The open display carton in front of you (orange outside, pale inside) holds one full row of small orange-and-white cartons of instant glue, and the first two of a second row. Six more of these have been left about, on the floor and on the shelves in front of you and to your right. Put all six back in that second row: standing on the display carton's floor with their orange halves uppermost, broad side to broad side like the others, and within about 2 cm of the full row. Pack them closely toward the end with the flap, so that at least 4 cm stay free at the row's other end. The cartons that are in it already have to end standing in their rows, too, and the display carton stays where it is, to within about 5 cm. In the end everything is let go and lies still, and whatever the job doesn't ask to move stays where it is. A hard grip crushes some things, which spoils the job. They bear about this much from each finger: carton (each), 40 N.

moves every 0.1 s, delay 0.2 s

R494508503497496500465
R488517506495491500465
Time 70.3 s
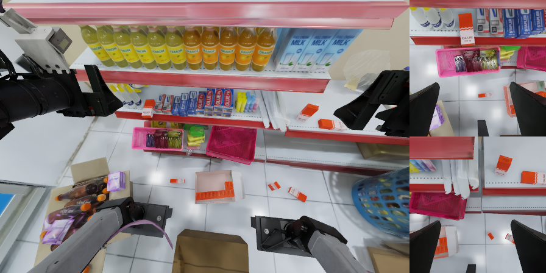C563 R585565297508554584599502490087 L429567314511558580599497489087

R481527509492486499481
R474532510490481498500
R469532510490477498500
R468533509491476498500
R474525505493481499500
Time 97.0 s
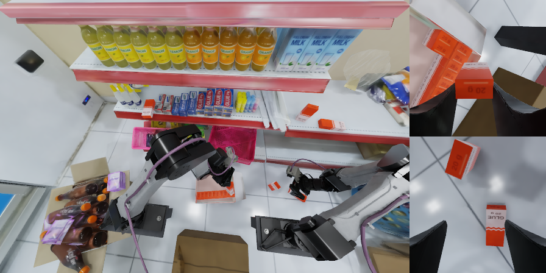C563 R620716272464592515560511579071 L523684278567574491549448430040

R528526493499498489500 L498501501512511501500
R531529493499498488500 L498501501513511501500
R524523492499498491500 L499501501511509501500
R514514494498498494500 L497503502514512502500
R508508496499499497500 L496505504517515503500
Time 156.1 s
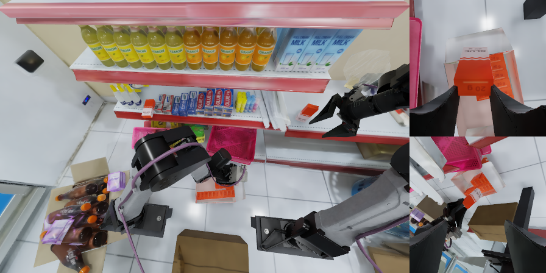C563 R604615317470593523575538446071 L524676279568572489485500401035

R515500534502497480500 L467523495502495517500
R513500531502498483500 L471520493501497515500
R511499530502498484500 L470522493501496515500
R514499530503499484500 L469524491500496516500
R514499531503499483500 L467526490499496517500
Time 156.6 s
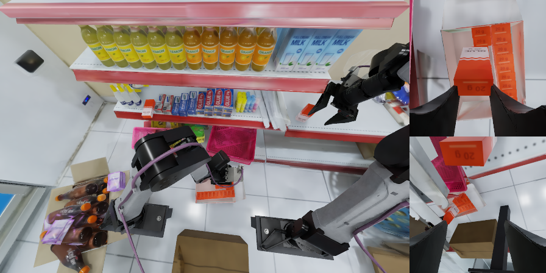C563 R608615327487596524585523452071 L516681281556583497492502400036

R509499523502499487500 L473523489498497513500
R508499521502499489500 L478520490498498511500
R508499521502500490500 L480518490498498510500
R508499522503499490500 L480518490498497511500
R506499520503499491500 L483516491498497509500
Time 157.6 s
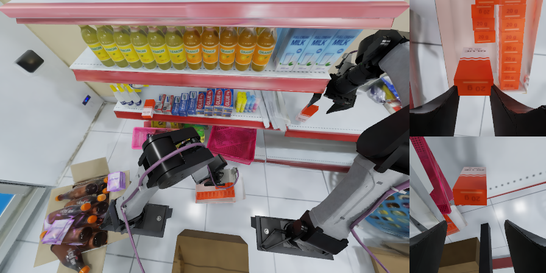C563 R612614338508596527590505457071 L504689282537593502500503400036

R503500512502500496500 L492510491498499505500
R503499511502500496500 L493509490498500504500
R503498511503500497500 L494509490498501504500
R502498511503500497500 L494509489497501503500
R502499511502500498500 L494509489497501503500
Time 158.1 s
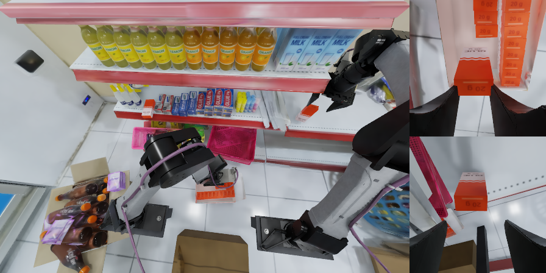C563 R613614340511596527591502458071 L503690282534594504502503400036

R501499507 L495507490497501503500
R500501504 L497504494
L500501497
hold
hold
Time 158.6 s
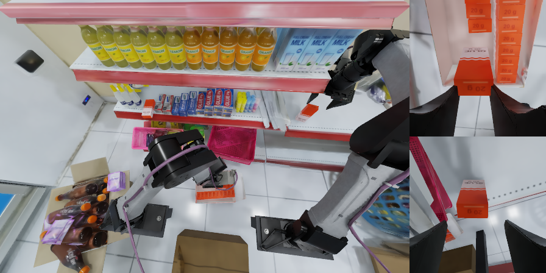C563 R613614342513595529591501458071 L501692280531595501501501400036

hold
hold
hold
L501513497
L501526495500500498500
L499534495
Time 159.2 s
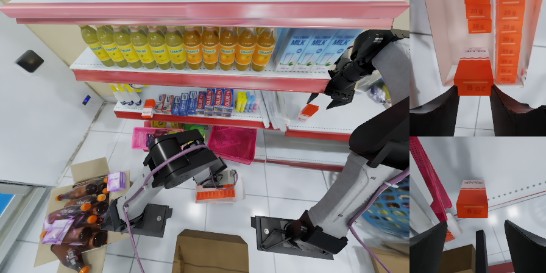C563 R613614342513595529591500458071 L501693280532595501501501400036

L496533495
L501530499
L506529501
L507530500
L505530499
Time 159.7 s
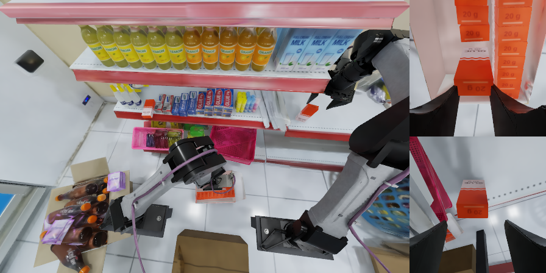C563 R613614342513595529591500458071 L501706278532595501501500400036

L502520498
R500507502 L502517499
R500512505501500499500 L504516501
R500516505 L504517501
R498520501 L503512499
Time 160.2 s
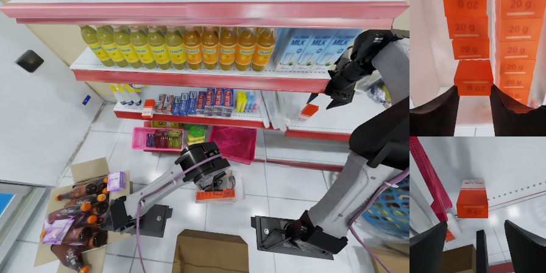C563 R614614343513594530591501458071 L503716277532595500500500400036

R499520498 L503507499
R500519498 L505503500
R500519497 L505503500
R500519497498501501500 L503504499
R499519498 L502504498
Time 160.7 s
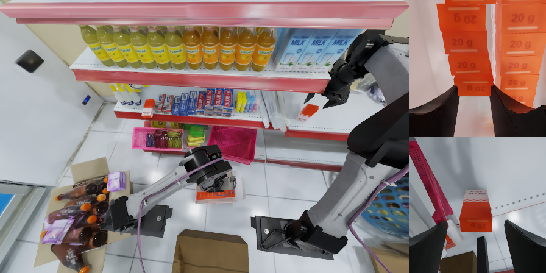C563 R614617346514594532591501458071 L505720277533594500500500400036

R499517497 L501504499
R499514496498500500494 L501502501
R499512495498500500494 L500501502
R498511494497500500488 L500500502
R499507495498500500488
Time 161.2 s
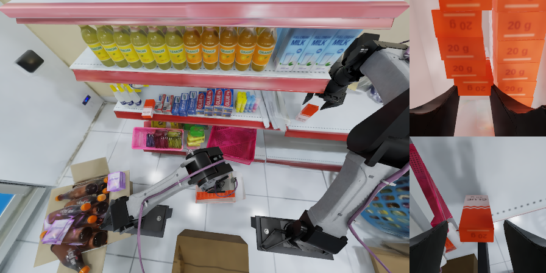C563 R614621346514594532590501457065 L506721276533594500500500400036

R499506496498500500488 L500501502
R500505496499500500488
R500502498499500500488
R500500498500500500488
R500497500500500500488
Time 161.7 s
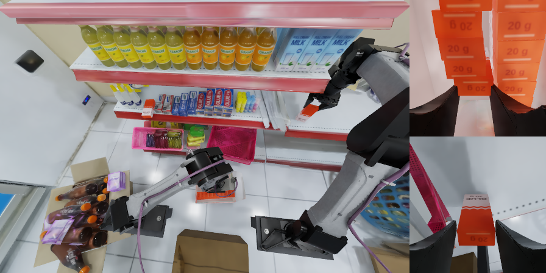C563 R613624345514594530590500457043 L506721276533594500501500400036

R500497500500500500488
R500497500501500500488
R500497500501500500488
R500498500500500500494
R500498500500500500494
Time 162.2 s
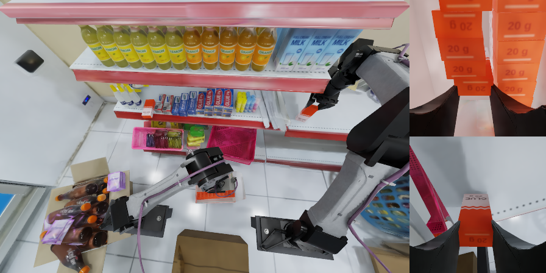C563 R613624345514594530590500457035 L506721276533594500501500400036

R500498500501500500494
R500498500501500500504
R500498500
R500498500
R500498500 L500498499
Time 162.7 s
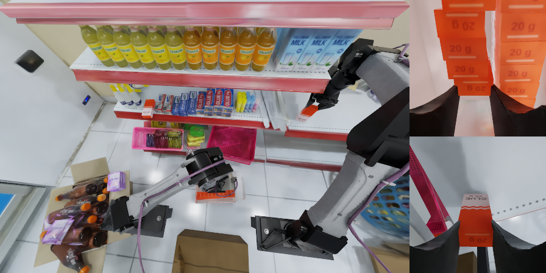C563 R613624345514594530590500457035 L506722277532595502501501400036

R500498500 L500498499
L499498499
L499498499
L499498499
L499498499
L499498499
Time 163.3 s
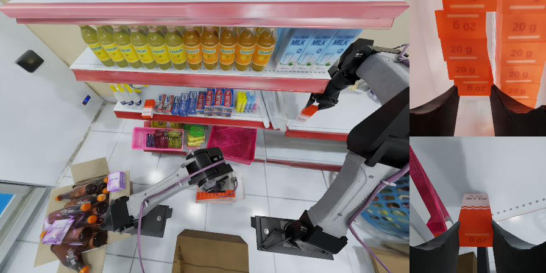C563 R613624345514594530590500457035 L506722277533594502501501400036

hold
hold
L502498500
L502498501
L502498501
